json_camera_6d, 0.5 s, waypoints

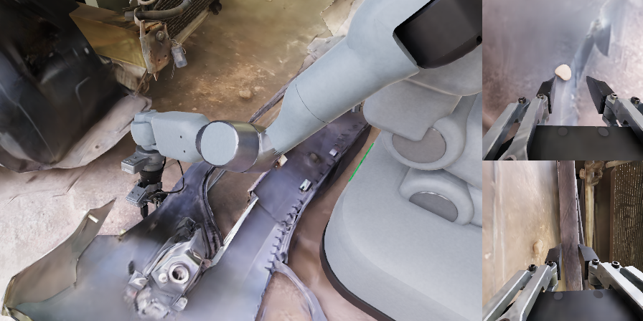R 183 -262 1274, -96 -13 23, -8 -70 -71, 23. L -261 182 1042, -10 89 45, -89 -28 35, 43. Camera 954, 0 -64 -76
{"right": {"position": [0.183, -0.262, 1.274], "rotation": [-0.254, 0.707, -0.660, -0.082, -0.696, -0.713], "gripper": 0.023}, "left": {"position": [-0.261, 0.182, 1.042], "rotation": [-0.437, 0.369, -0.820, -0.894, -0.275, 0.352], "gripper": 0.043}}

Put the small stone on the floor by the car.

{"right": {"position": [0.186, -0.260, 1.277], "rotation": [-0.256, 0.707, -0.659, -0.092, -0.696, -0.712], "gripper": 0.000}, "left": {"position": [-0.252, 0.202, 1.042], "rotation": [-0.450, 0.366, -0.815, -0.891, -0.250, 0.379], "gripper": 0.045}}
